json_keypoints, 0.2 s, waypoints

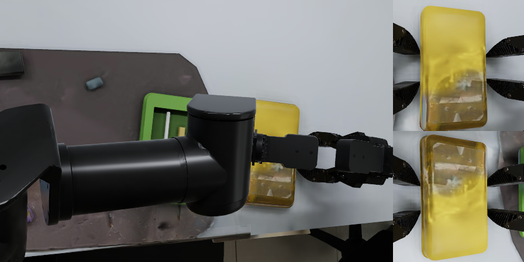R 270 -256 16, 4 37 -93, 100 -10 0, 37. L 284 -112 16, -3 -38 -92, -100 9 0, 41. Camera 284 191 858, 4 -27 -96, 0 -96 27
{"right": {"points": [265.7, -300.5, 127.2, 241.3, -253.7, 15.6, 298.5, -259.2, 15.6]}, "left": {"points": [287.3, -66.7, 126.6, 253.3, -109.6, 15.5, 314.2, -114.9, 15.7]}}

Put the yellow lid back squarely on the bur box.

{"right": {"points": [264.4, -290.6, 138.3, 240.1, -241.4, 27.8, 296.9, -246.5, 27.7]}, "left": {"points": [284.2, -70.7, 137.1, 250.6, -114.7, 26.5, 310.2, -120.3, 26.9]}}
